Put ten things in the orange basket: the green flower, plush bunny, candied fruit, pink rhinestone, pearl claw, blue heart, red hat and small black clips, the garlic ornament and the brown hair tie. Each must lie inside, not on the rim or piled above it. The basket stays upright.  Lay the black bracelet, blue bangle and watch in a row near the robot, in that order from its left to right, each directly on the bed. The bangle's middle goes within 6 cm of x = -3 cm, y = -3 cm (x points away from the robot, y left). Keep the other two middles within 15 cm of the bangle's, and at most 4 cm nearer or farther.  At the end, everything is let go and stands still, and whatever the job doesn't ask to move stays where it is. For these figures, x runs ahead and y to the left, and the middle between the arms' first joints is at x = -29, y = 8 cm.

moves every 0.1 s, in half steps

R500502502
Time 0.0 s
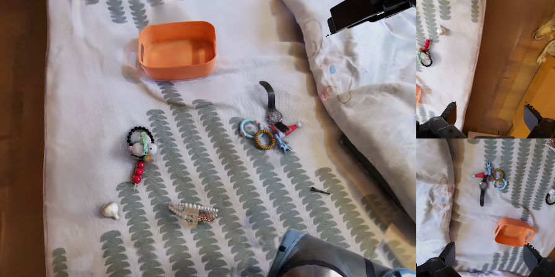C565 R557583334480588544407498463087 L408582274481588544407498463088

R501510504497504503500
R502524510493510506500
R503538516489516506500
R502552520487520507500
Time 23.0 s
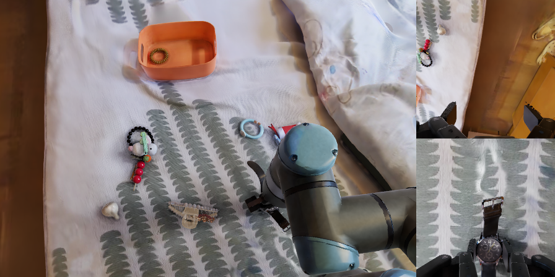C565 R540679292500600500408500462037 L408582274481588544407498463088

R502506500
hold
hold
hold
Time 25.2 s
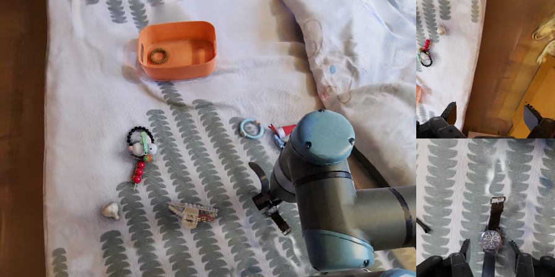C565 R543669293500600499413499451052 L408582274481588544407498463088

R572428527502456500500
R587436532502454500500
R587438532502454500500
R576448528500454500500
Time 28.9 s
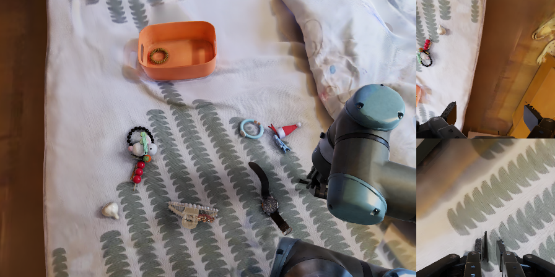C565 R565679305499600494473494404022 L408582274481588544407498463088

R497508507
R497506507498500500500
R499504504
R500504502
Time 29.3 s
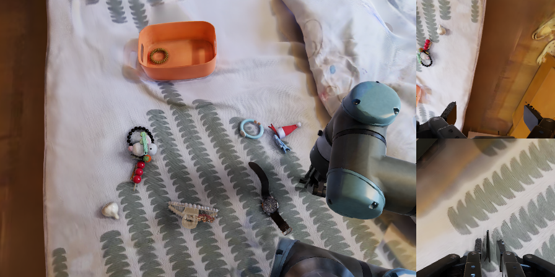C565 R565680305498600493473493404022 L408582274481588544407498463088

R500504502
R500506502
R500504500
R500504500
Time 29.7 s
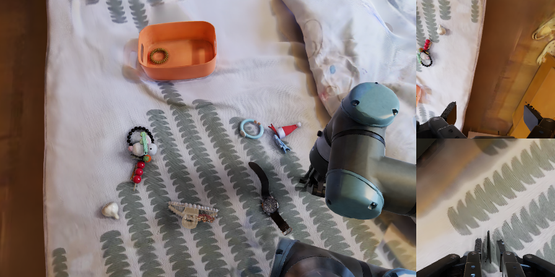C565 R565681305498600493473493404022 L408582274481588544407498463088

hold
hold
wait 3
R500502500
hold
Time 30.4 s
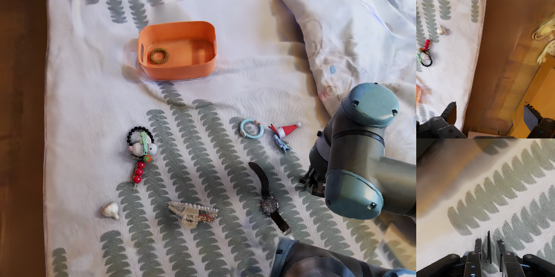C565 R565681306498600493473493404022 L408582274481588544407498463088

hold
hold
R500502500
hold
hold
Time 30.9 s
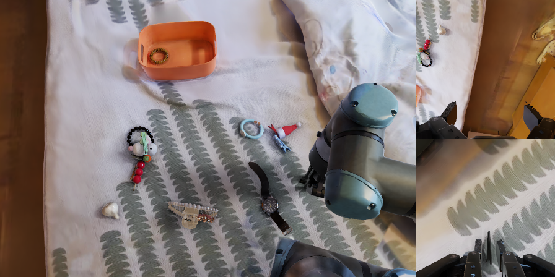C565 R565681306498600493473493404022 L408582274481588544407498463088

hold
hold
R500502500
hold
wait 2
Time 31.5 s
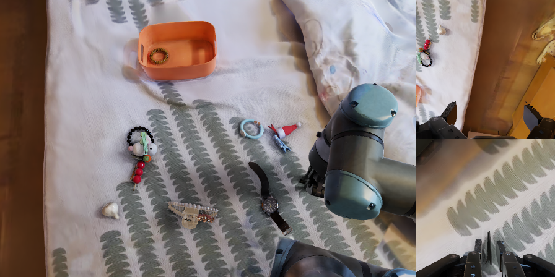C565 R565682306498600493473493404022 L408582274481588544407498463088

hold
R500502500
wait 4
R500502500
hold
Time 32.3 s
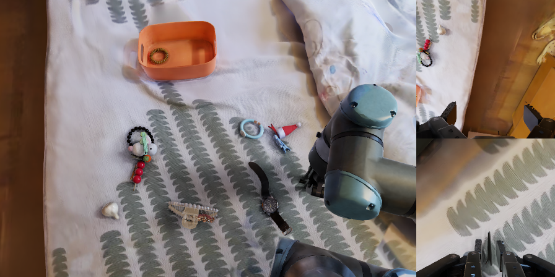C565 R565682306498600493473493404021 L408582274481588544407498463088

hold
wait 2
R500502500
hold
hold
